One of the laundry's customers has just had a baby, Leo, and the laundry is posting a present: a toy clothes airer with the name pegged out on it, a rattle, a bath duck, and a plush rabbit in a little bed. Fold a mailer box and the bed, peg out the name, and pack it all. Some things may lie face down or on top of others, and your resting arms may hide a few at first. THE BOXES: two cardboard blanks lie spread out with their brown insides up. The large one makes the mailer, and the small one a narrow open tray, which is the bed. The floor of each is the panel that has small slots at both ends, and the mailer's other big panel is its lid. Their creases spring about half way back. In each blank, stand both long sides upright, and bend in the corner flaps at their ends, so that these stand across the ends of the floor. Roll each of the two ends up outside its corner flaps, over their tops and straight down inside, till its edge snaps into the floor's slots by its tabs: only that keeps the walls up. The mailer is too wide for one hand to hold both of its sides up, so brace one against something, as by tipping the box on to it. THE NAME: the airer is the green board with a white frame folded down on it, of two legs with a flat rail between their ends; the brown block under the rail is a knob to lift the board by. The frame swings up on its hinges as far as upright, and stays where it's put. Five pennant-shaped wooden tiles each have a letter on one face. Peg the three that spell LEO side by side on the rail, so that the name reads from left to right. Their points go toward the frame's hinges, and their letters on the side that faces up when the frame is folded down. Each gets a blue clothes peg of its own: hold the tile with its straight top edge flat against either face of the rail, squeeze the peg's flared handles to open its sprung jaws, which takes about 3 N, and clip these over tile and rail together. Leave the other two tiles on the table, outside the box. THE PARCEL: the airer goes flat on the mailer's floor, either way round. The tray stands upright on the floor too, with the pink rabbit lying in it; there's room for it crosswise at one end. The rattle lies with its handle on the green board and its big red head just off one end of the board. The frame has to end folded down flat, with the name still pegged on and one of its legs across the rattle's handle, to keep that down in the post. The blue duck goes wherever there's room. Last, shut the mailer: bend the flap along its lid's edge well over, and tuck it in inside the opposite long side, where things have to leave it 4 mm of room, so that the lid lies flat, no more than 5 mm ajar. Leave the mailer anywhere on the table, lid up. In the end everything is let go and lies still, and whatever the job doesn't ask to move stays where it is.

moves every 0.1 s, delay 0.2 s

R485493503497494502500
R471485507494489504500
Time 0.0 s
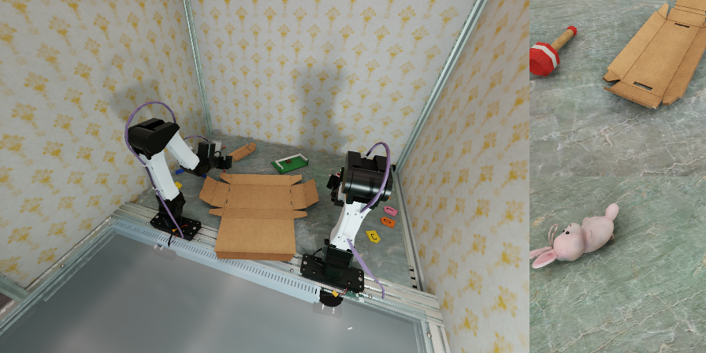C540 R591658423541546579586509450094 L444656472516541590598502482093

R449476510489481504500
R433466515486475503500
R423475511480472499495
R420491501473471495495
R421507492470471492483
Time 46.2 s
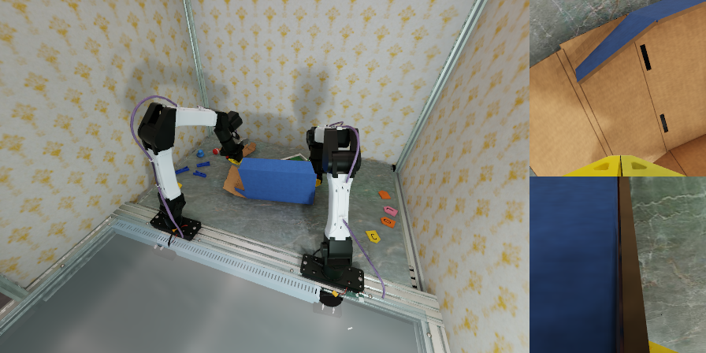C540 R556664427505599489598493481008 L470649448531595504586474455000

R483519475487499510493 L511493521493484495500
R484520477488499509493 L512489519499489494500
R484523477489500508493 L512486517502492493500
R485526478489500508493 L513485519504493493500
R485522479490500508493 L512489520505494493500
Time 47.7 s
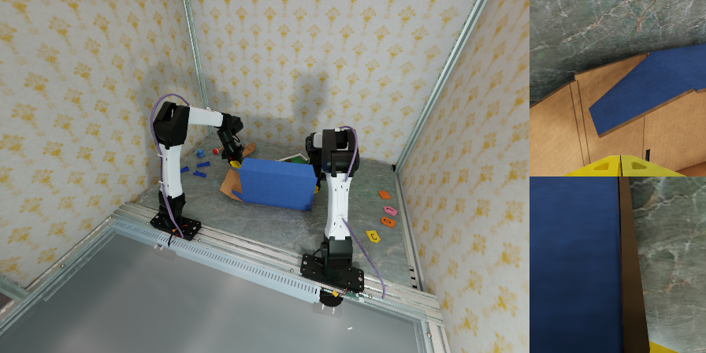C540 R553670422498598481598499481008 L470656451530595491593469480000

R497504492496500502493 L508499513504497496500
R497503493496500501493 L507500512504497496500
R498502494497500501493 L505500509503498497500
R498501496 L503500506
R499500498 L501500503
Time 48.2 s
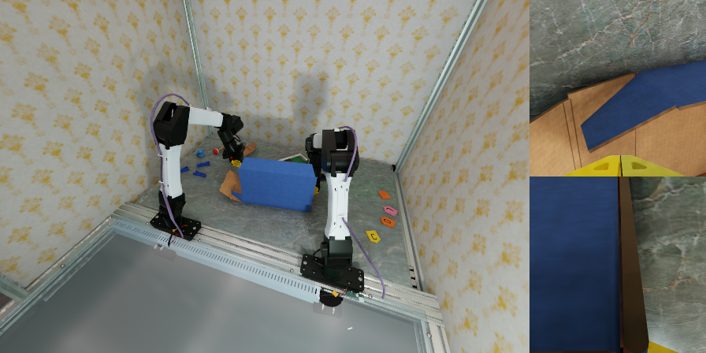C540 R553671421496597478598499481008 L472656453533594495592467481000

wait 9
R500502501
R500505501
R500504501
R500504501
R500505501
R500504501
R500504501
R500504501
R500504501
R500504501
R500504501
R500504501
R500504501
R500504501
R500504501
R500504501 L502511504
R499504501 L503523507498501501500
R500504501 L503533508497501501500
R500504501 L503536508497502501500
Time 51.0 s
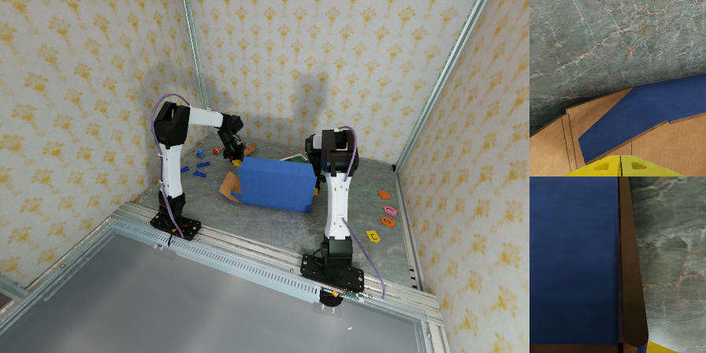C540 R552672420496597476598500481008 L472656454534594496592466482000

R500504501 L501523499
R500504501 L498512488
R500504501 L498505476
R499504501 L501498471502502498500
R500504501 L509488474504501497500
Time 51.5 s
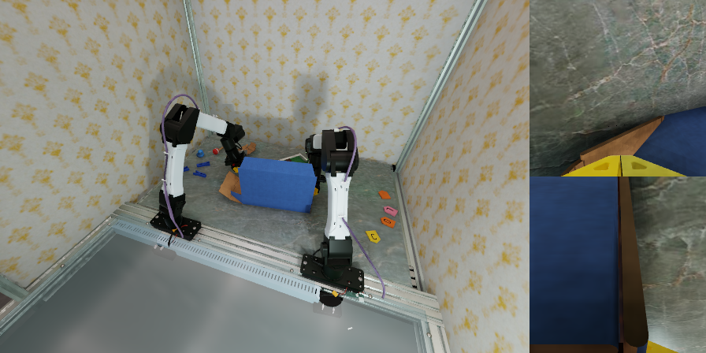C540 R552672420496597476598500481008 L472669454531595490593468484000

R500504501 L517486475505501496500
R500504501 L507476480504500497500
R500504501 L493466484503499498500
R500504501 L486464477503499498500
R500504501 L482469465
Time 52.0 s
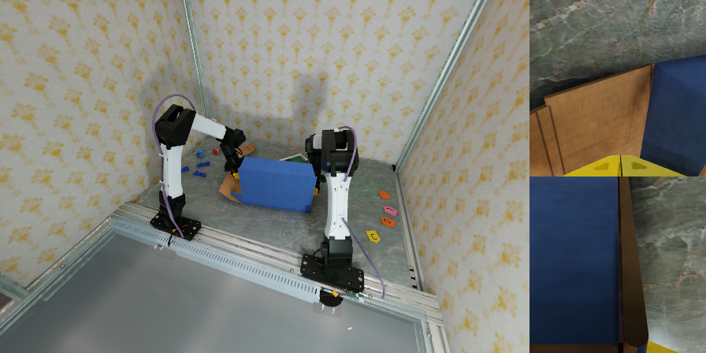C540 R552672420496597476598500481008 L473668445532594491592467481000

R500504501 L482482452
R499504501 L486492447497500502500
R500504501 L491496453497500502500
R500504501 L492496455
R500504501 L492495455
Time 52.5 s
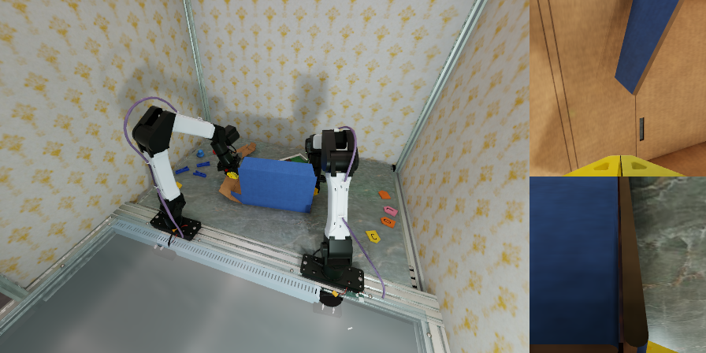C540 R552672420496597476598500481008 L468659433535594494591465480000

R500504501 L492496459
R500504501 L492496459
R500504501 L491497459501497502500
R500504501 L490499463501497503500
R500504501 L490509480502497503500
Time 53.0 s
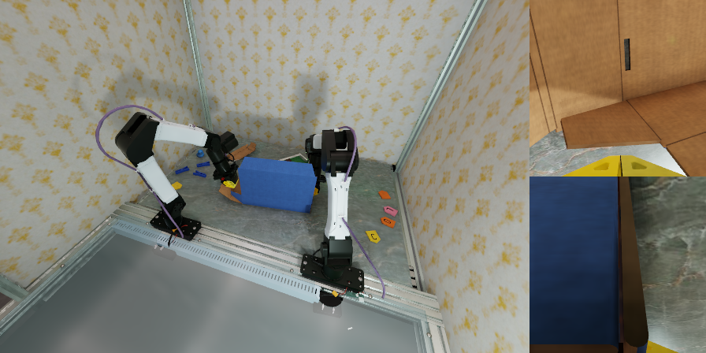C540 R552672420496597476598500481008 L467658416536593491591463480000

R500504501 L490522498502496503500
R500504501 L490530508502497503500
R500504501 L494529516504498502500
R500504501 L500518525505499500500
R500504501 L504509530506501499500
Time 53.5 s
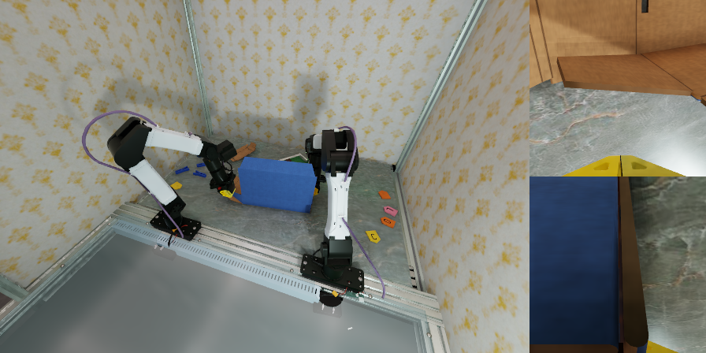C540 R552672420496597476598500481008 L464663409533594488592465483000

R500504501 L509503532506502499500
R500504501 L514498533506502499500
R500504501 L521494532507503497500
R500504501 L522494529506502497500
R499504501 L511487531505502494514
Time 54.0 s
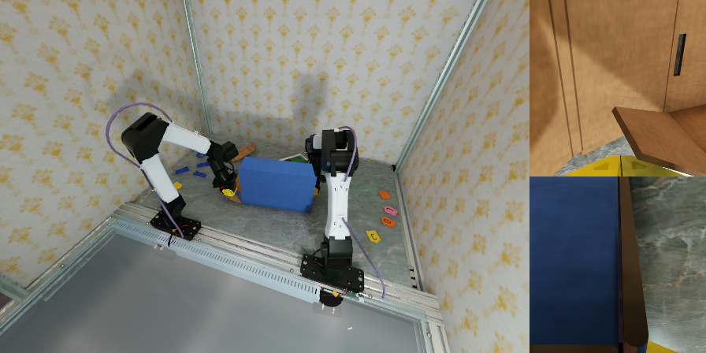C540 R552672420496597476598500481008 L465669417531594488593467485000

R500504501 L501479534504501490506
R500504501 L491473536502501486500
R500504501 L488472531501503485500
R500504501 L482475521499506483505
R500504501 L478478513497507481505
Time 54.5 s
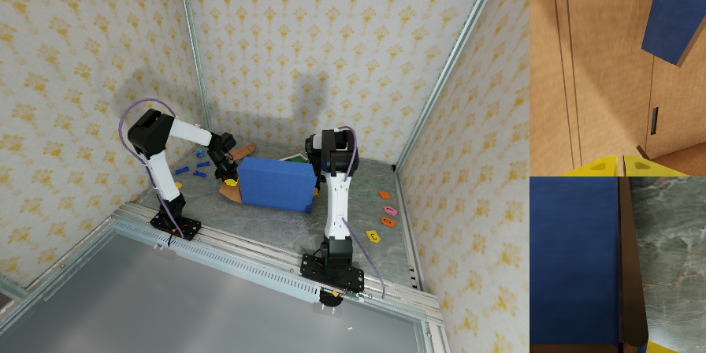C540 R552672420496597476598500481008 L466664431540591493590459487002

R499504501 L475483506496507479500
R500504501 L478486501496508480500
R500504501 L483488497497508481500
R500504501 L492489493498508486500
R500504501 L495488494499507487500
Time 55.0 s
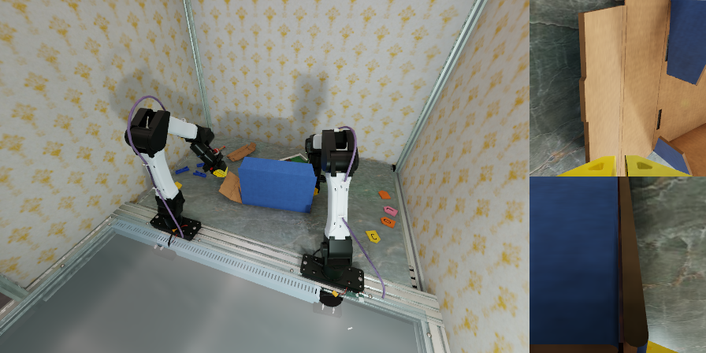C540 R552672420496597476598500481008 L455659440557582492581442490004

R500504501 L495489495499506488500
R500504501 L493490497499505489500
R499504501 L494491497499504491500
R500504501 L496490496499504491500
R500504501 L496490496499504492500
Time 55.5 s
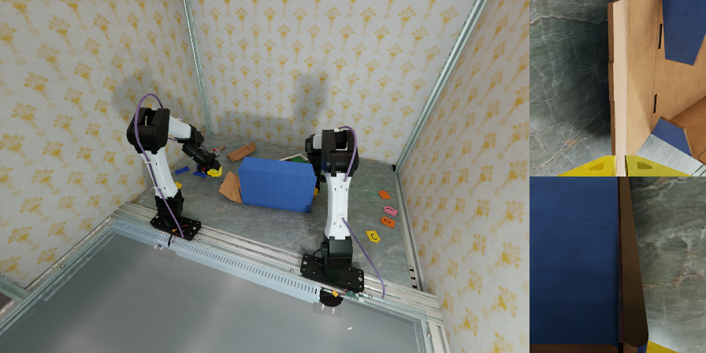C540 R552672420496597476598500481008 L449658440568572488571431488004

R500504501 L495491496498503492500
R500504501 L495491496498503492500
R500504501 L498491495498503493500
R500504501 L501491495498502495500
R500504501 L504491495498502496500
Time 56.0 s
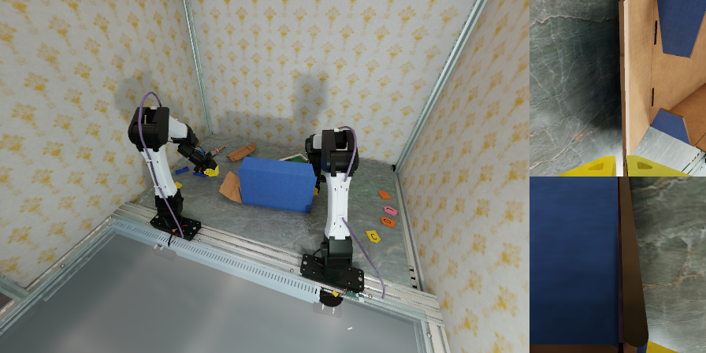C540 R552672420496597476598500481008 L445658441573568487566426487004

R500504501 L504492495498502497500
R500504501 L504492495498502497500
R500504501 L504492495498501497500
R500504501 L503494496498501498500
R500504501 L502496497
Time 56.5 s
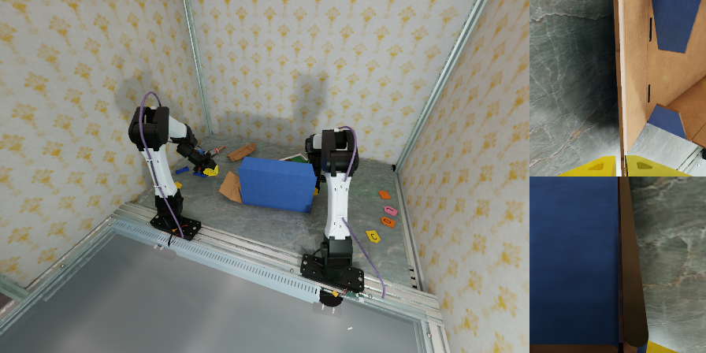C540 R552672420496597476598500481008 L445657440574566486565425487004

R500504501 L502497498
R500504501 L501499499
R500504501
R500504501
R500504501
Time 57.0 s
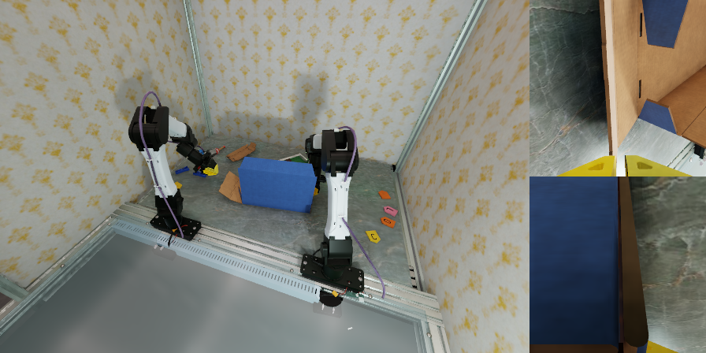C540 R552672420496597476598500481008 L446655440575564485563424488004

R500504501
R500504501 L503514499499500493500
R500504501 L506529497498500486500
R500504501 L507533496497500485500
R500504501 L508539494498499482500
R500504501 L511537498501498479500
R500504501 L509529499503498482500
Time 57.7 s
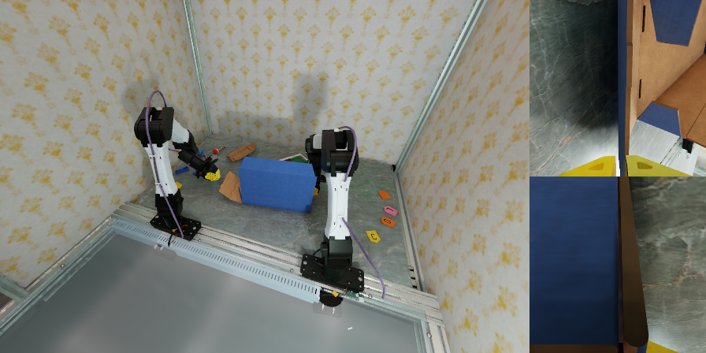C540 R552672420496597476598500481008 L447663438581555480555417493004

R500504501 L515519498504498488500
R500504501 L520506498506499494500
R500504501 L522497498505499496500
R500504501 L521490497503499498500
R500504501 L516484500503498499500
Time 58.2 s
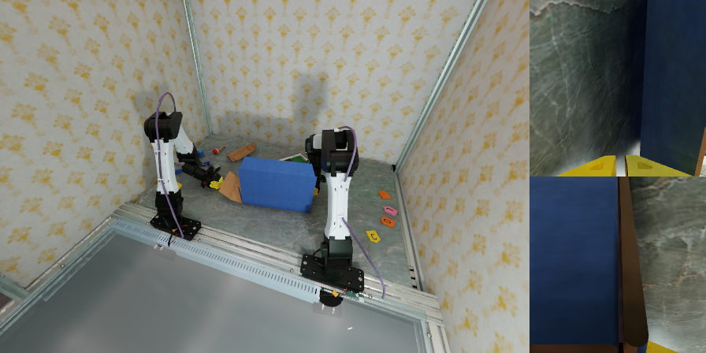C540 R552672420496597476598500481008 L452672436589541480541409494004

R500504501 L513483501502497499500
R500504501 L513485499
R500504501 L512487497
R499504501 L506493497
R500504501 L500499498
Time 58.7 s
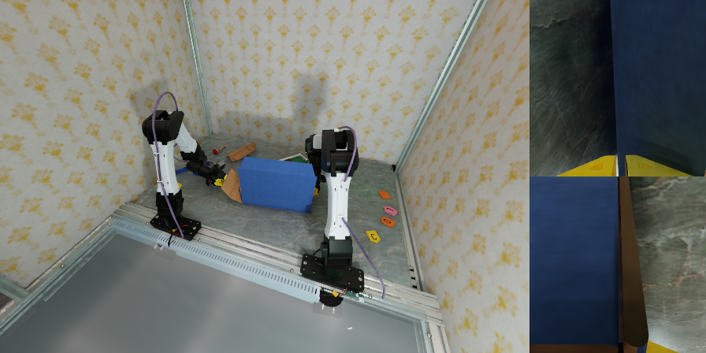C540 R552672420496597476598500481008 L458667436589541481541409493004

R500504501 L511498496501499499540
R500504501 L523495493501499499540
R500504501 L534492491502499499539
R500504501 L538489494503499498520
R500504501 L536492500503497498506
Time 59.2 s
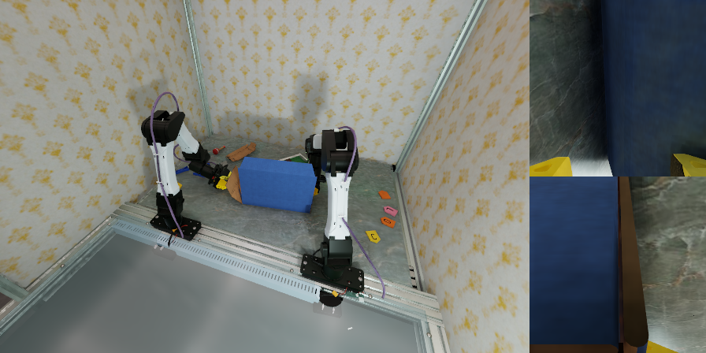C540 R552672420496597476598500481008 L461667435589541480541409494044

R500504501 L534497503503496498500
R500504501 L528499503504496506492
R500504501 L523499505507496513494
R500504501 L516499507509495518500
R500504501 L511500511510495520500
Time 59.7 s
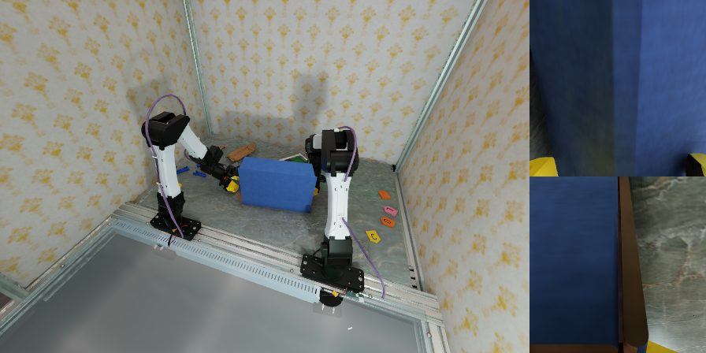C540 R552672420496597476598500481008 L476665429588542477542409495056

R500504501 L507501512509495521500
R499504501 L506501511509495521500
R500504501 L506501511510495520500
R500504501 L505501511511496520500
R500504501 L504502511511496520500
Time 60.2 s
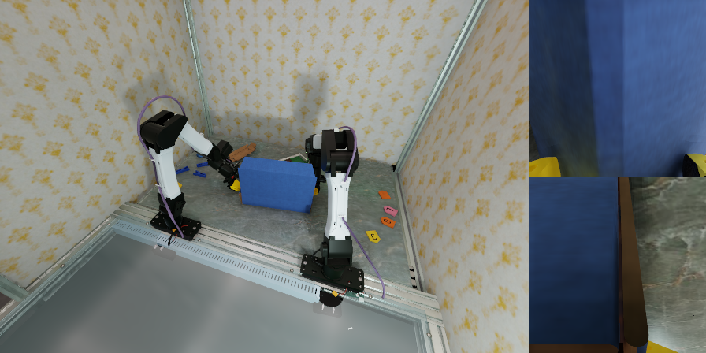C540 R552672420496597476598500481008 L480665429577560478559420491054

R500504501 L504502511511496520500
R500504501 L502502511510496519500
R500504501 L500503511510496519500
R500504501 L499504511509496519491
R500504501 L499506511509496519491
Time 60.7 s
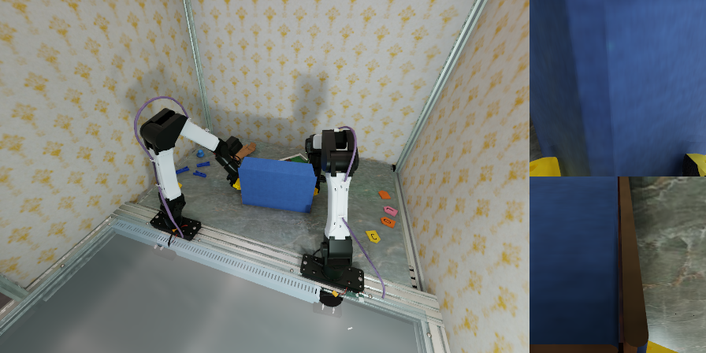C540 R552672420496597476598500481008 L483666428559579482577438485054

R500504501 L499507511508496518495
R500504501 L499507511508496518500
R500504501 L499507511509496518492
R500504501 L498507511509496518493
R500504501 L498507511509496518500
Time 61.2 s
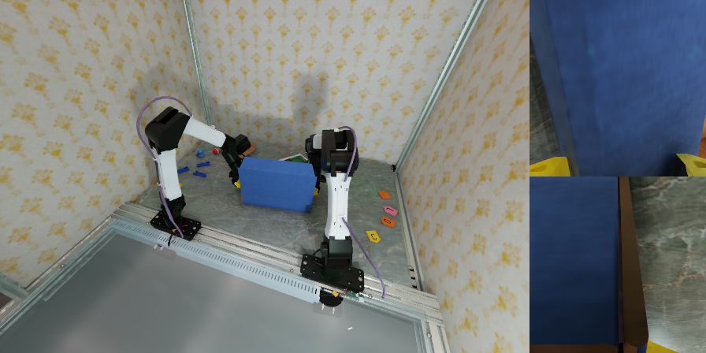C540 R552672420496597476598500481008 L482667428541590486588457482044

R500504501 L498506511509497518500
R500504501 L498507511509497519492
R500504501 L497507511510497519492
R500504501 L496506511510497520495
R500504501 L496506511511497520500
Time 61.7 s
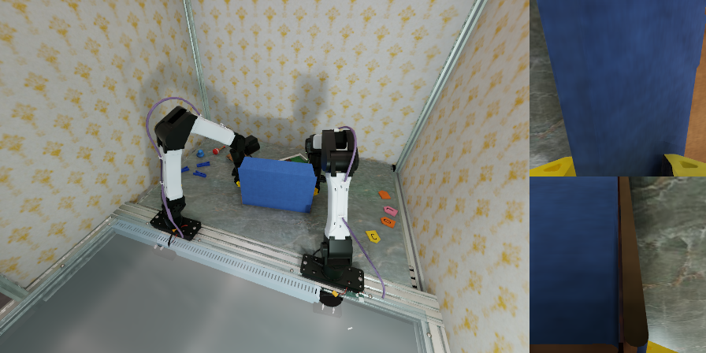C540 R552672420496597476598500481008 L482668429522597489595476480036

R500504501 L495508512510497515492
R499504501 L494509512508497509492
R500504501 L494511512507497504495
R500504501 L495513512507497503500
R500504501 L495513512507497503500
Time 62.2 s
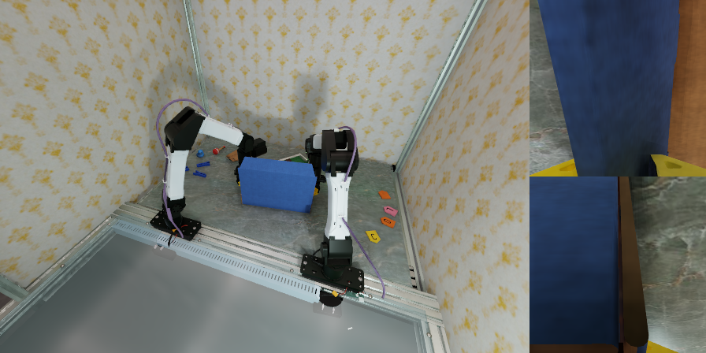C540 R552672420496597476598500481008 L480669429503600493598495479025

R500504501 L495513511507497503489
R500504501 L495513510506498503489
R500504501 L497512509506498502494
R500504501 L499512509505498501500
R500504501 L499512509505498501500
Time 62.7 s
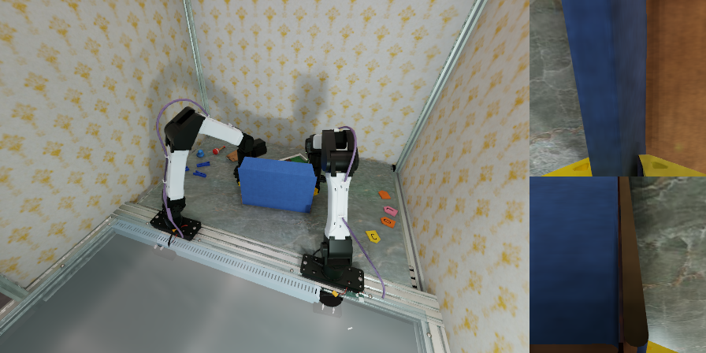C540 R552672420496597476598500481008 L479669429501600494598498479015

R500504501 L499511508505498501500
R500504501 L500510508505498501500
R500504501 L500510508504499501500
R500504501 L500510508504499501500
R500504501 L500509508504499501500
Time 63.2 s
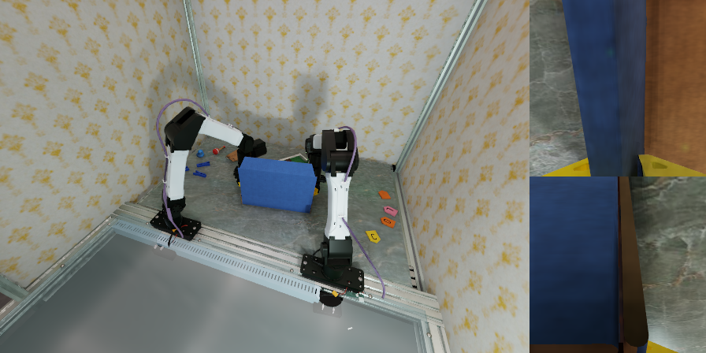C540 R552672420496597476598500481008 L479670429501600495598498480015

R500504501 L500509508504499501500
R500504501 L500509507504499501500
R500504501 L500509507504499501500
R500504501 L500509507504499501500
R500504501 L500508507504500501500
R500504501 L500508507504500501500
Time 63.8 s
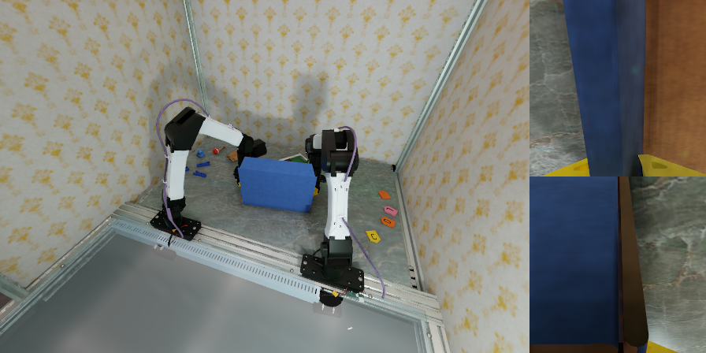C540 R552672420496597476598500481008 L479670430501600495598498480015

R500504501 L500508507504500501500
R500504501 L499507507504500501500
R500504501 L499507507504500501500
R500504501 L500507507504500501500
R500504501 L500507507504500501500
R500504501 L500507507504500501500
R500504501 L499507507504500501500
R500504501 L499507507504500501500
R500504501 L499507507504500501486
R499504501 L500507507503500501486
R500504501 L502507506503500500492
R500504501 L502507506503500500492
R500504501 L502506506503500500492
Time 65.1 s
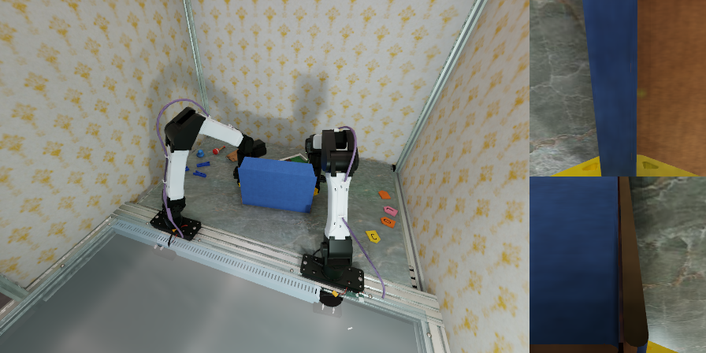C540 R552672420496597476598500481008 L478671430500600496598499481008

R500504501 L502506506
R500504501 L502507506
R500504501 L502506506
R500504501 L502507506
R499504501 L502507506
R500504501 L502507506
R500504501 L502506506
R500504501 L502506506
R500504501 L502506506
R500504501 L502507506
R500504501 L502507506
R500504501 L502506506
R500504501 L502506506
R500504501 L502506506503500499518
R500504501 L502507506503500500518
R500504501 L502506506503500500514
R499504501 L499500504
R500504501 L498497503
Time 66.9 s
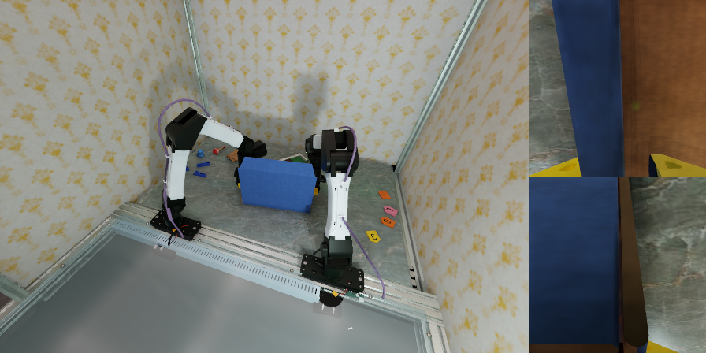C540 R552672420496597476598500481008 L480673431501600497598498481025

R500504501 L498497501
R500504501 L498497500
R500504501 L498497500
R500504501 L499482499
R500504501 L499468499
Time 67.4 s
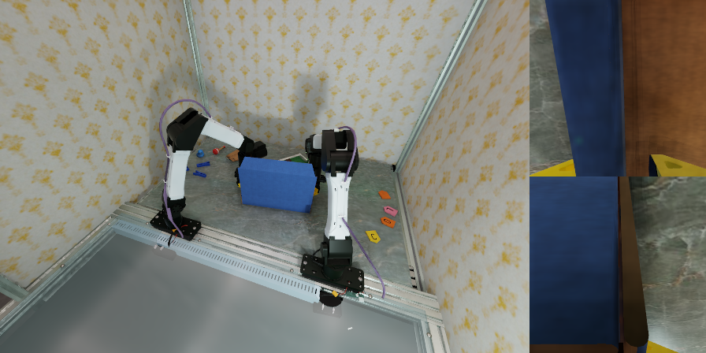C540 R552672420496597476598500481008 L480673432501600499598499481025

R500504501 L495456515503504497500
R499504501 L494445534508507493500
R500497501 L487455555514512490512
R500490501 L480470567517515490512
R496487494 L477483573521518490526
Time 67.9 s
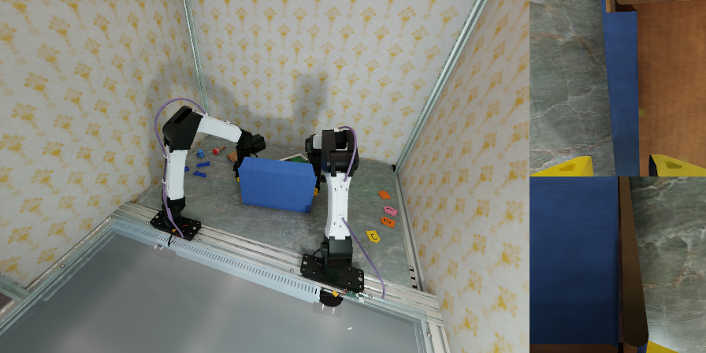C540 R552672420496597476598500481008 L479667434502600501598499479025

R492484487 L478488577524520489520
R487484477500501500493 L482487577527523488530
R482484470 L485483579530525486520
R480485468502503500493 L489482581532526485526
R479485470504504500493 L491482582533526484517
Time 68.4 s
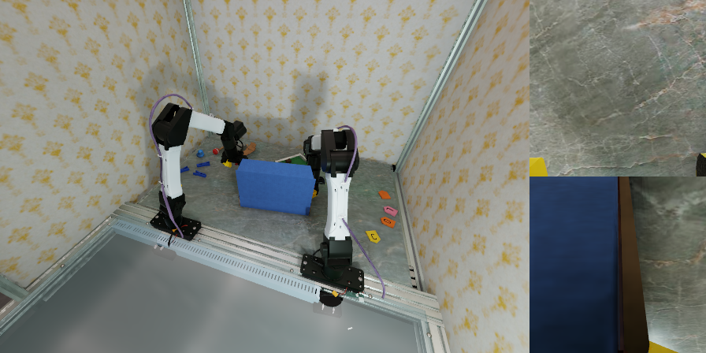C540 R550672417496597475598500482008 L465663460512598518594495465066

R478486471505505500493 L495485577531524483508
R477487473506506500493 L497492572529523484500
R477488474507507500493 L500500557524520485500
R477488475507507500493 L502501546520517487500
R479488477507507500493 L508494530516514489500
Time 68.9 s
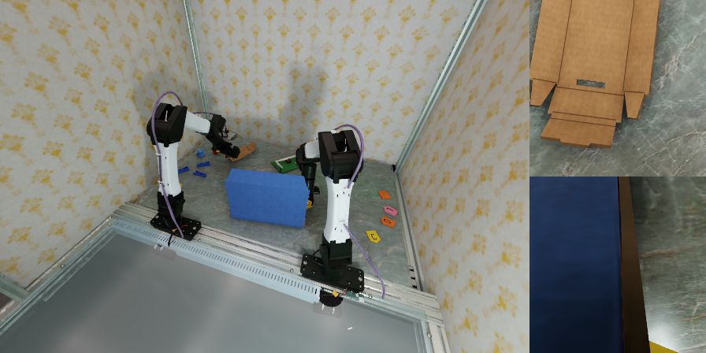C540 R542672400497596471598498482008 L454661488530585544584498447092

R480489480507507501493 L513489520513511491500
R482490484506507501493 L514488513510509493500
R484491487506506501493 L512491509507507494500
R489491495506506501493 L510493507505506495500
R494491501505505501493 L509494506504505495500
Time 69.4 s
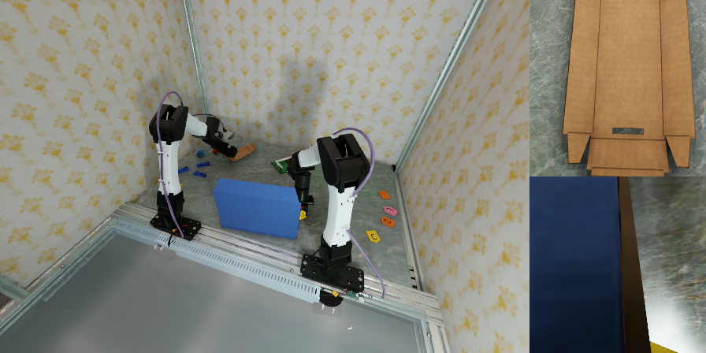C540 R534672386497596472598497479008 L452663498540576551578500438092

R497492506505505501493 L508496505503504496500
R498494507505504501493 L505497504502502497500
R498496507505504501493 L502498503
R498498508505504501493 L500498503
R499498508505504501493 L499498502
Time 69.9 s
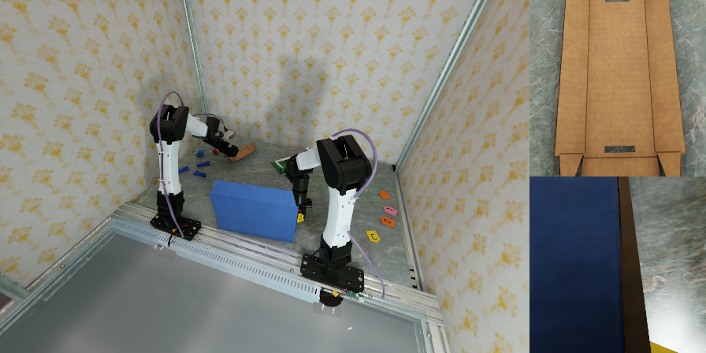C540 R532672383496596473598498478008 L454662499545573552576500434092

R499498508505504500493 L499499502
R499498508505504500493
R499498508505504500493
R498498508505504501493
R498498508505504501493 L500498501
R498498508505504501493 L499498501
R499498508505504500493 L500498501
R499498508505504500493
R499498508505504500493 L500498501
R499498508505504501493
R498498508505504501493
R498498508505504501493
R499498508505504500493
R499498508505504500493
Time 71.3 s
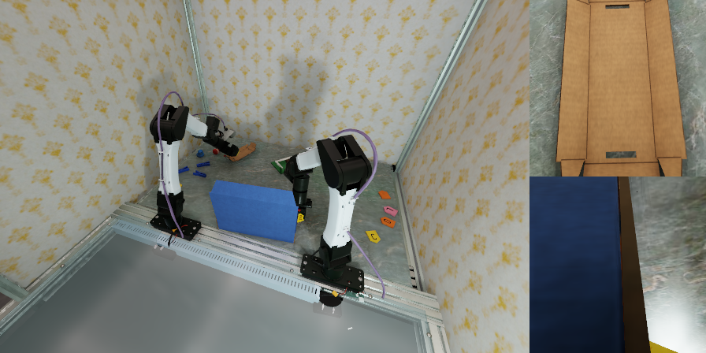C540 R532672383496596473598498478008 L454662499546572552575499434092

R499498508505504500493
R498498508505504501519 L506506504504500505500
R498498508505504501519 L513511509509500510500
R498497508505503501515 L519515514513500514500
R498494509505502501500 L525517517516501517500
R499483510504501501500 L518515516515501514500
R500472510503500501500 L509511516513500510500
R501464511 L502508515511499506500
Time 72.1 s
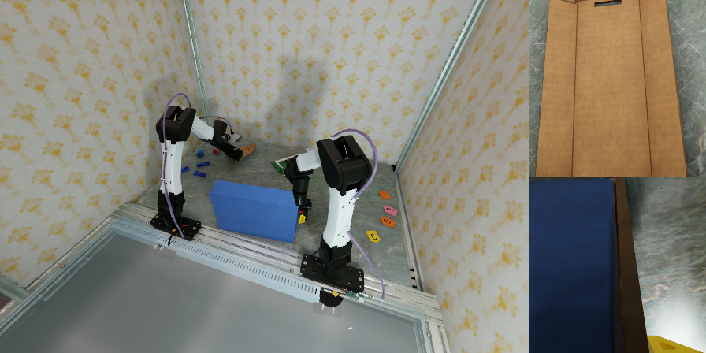C540 R531673384495597475597498475026 L460668501538573556574513434092

R503459508 L499509512509499504500
R505459503 L500507508506499502500
R507461499496499499500 L500505505505500502500
R507470496496499499500 L500502502504500501500
R507480493496498499500 L497502504503500501500
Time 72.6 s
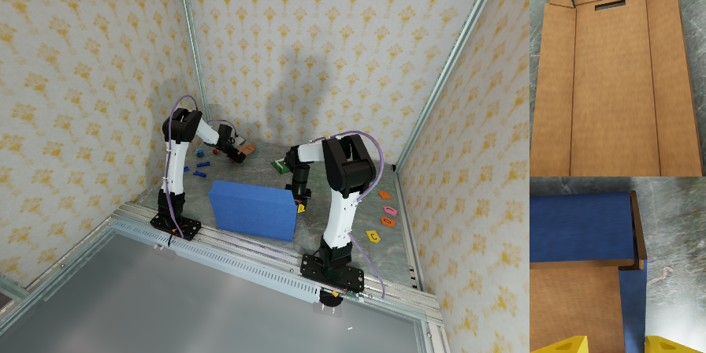C540 R530662390493598481596502474026 L462672504533571562573522435092

R506487492496498499500 L494504505
R505490494496498499500 L493504506
R505490496497498499500 L491504508
R504490498498498499500 L492504509500501498500
R504491498 L495505507497501495500
